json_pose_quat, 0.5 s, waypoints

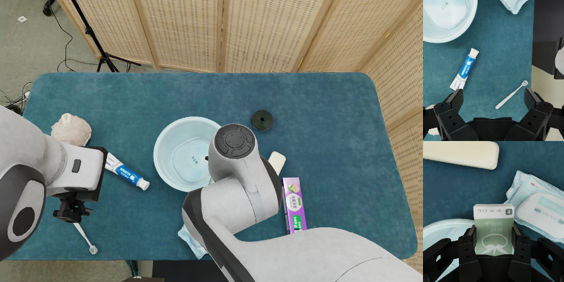R 399 -36 138, 1 2 -100, -96 29 0, 45. L 326 261 298, -3 0 -100, -100 -2 3, 85. Camera 240 -12 856, 36 2 -93, 6 -100 0
{"right": {"position": [0.399, -0.036, 0.138], "rotation": [0.008, -0.594, 0.804, 0.005], "gripper": 0.045}, "left": {"position": [0.326, 0.261, 0.298], "rotation": [0.009, 0.716, -0.698, -0.011], "gripper": 0.085}}

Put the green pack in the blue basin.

{"right": {"position": [0.460, 0.029, 0.125], "rotation": [-0.001, -0.520, 0.854, 0.000], "gripper": 0.005}}
